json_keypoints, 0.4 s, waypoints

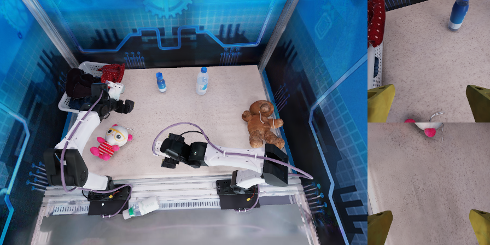R 153 19 145, 44 48 -76, 90 -28 35, 92. L 405 237 173, 65 -26 -72, -36 -93 1, 84. Camera -144 -49 978, 46 -1 -89, -5 -100 -1
{"right": {"points": [100.1, -38.5, 236.4, 102.9, 34.6, 125.9, 203.6, 3.3, 165.0]}, "left": {"points": [327.7, 267.4, 259.5, 386.6, 188.1, 173.7, 423.8, 285.4, 172.6]}}

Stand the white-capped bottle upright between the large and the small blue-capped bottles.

{"right": {"points": [51.9, -6.9, 243.2, 36.0, 41.7, 120.8, 143.3, 28.4, 153.8]}, "left": {"points": [317.6, 274.3, 279.0, 379.9, 192.7, 197.7, 418.3, 290.5, 196.9]}}
